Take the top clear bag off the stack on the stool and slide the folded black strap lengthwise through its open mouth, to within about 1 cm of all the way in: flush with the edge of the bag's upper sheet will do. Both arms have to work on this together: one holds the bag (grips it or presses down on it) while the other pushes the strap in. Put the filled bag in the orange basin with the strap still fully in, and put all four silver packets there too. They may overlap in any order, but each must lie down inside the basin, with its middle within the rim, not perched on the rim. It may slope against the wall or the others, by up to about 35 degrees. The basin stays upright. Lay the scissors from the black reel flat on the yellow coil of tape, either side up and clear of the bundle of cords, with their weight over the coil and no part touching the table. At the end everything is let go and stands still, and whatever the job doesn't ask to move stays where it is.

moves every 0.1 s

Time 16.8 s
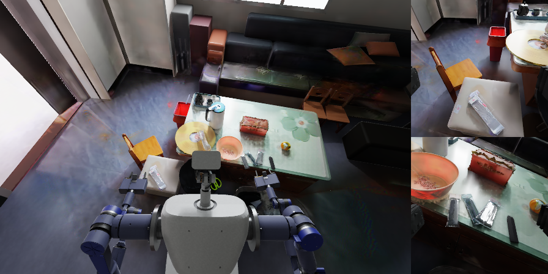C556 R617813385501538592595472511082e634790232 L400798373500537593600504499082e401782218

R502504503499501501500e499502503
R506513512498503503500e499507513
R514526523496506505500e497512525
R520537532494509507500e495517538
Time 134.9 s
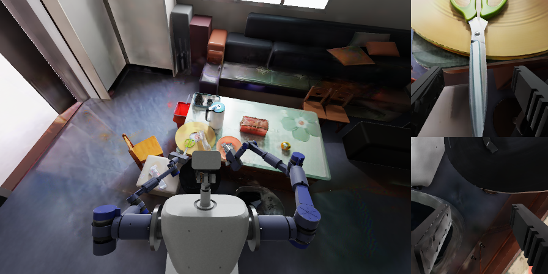C556 R558846404466593485460500592042e637745355 L466863445523570568594501467047e405789323

L496491490
L496492490
L497496495
L498500499
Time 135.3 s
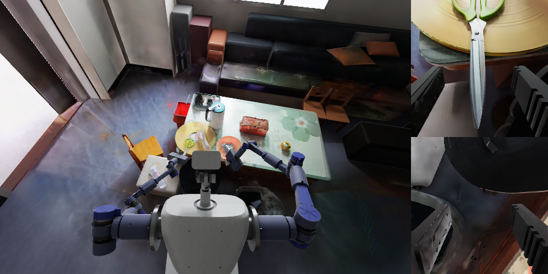C556 R558846404466593485460500592042e637745355 L465860442523570568594500467047e401791321

hold
hold
hold
hold
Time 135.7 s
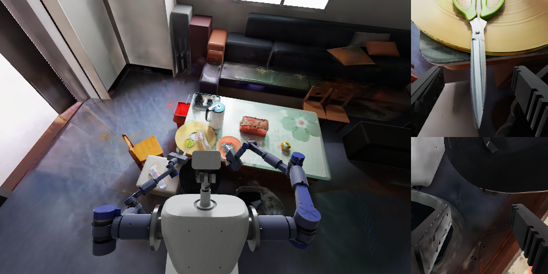C556 R558846404466593485460500592042e637745355 L465860442523570568594500467047e401791321

hold
hold
hold
hold
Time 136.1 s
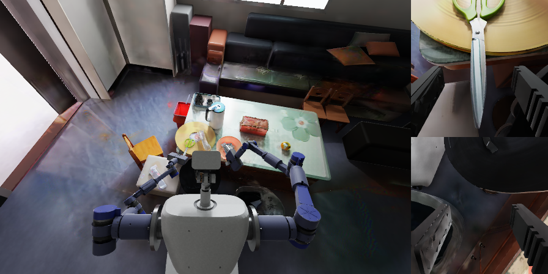C556 R558846404466593485460500592042e637745355 L465860442523570568594501467047e401791321

hold
hold
hold
hold
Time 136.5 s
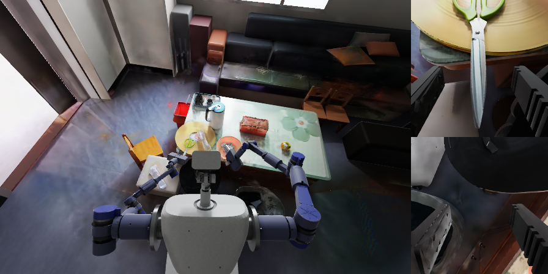C556 R558846404466593485460500592042e637745355 L465860442523570568594501467047e401791321

done
